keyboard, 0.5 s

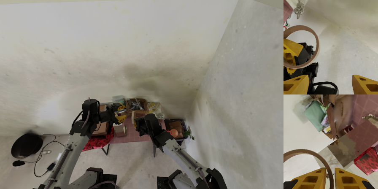R -53 664 372, -65 46 61, 3 81 -58, 9. L -113 556 375, 83 31 46, 1 -84 54, 50. Camera 879, -1 74 67, 100 2 0

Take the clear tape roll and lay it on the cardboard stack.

R> d1 r1 x6 L> x1
